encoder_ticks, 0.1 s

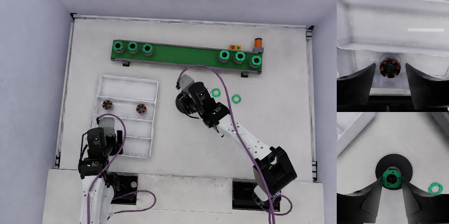R joints 39 112 76 -15 -3 -4, 369 6 67, 46 45 -77, 70 -72 0, 39. L joints 6 47 22 -37 3 5, 173 320 41, 49 1 -87, 2 -100 0, 66. Camera 159 77 1064, 15 1 -99, 5 -100 0
2494,3328,2917,1882,2008,2005,39,2117,2581,2304,1627,2080,2106,66

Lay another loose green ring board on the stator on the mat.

2493,3325,2919,1881,2008,2005,0,2115,2580,2303,1627,2078,2105,66
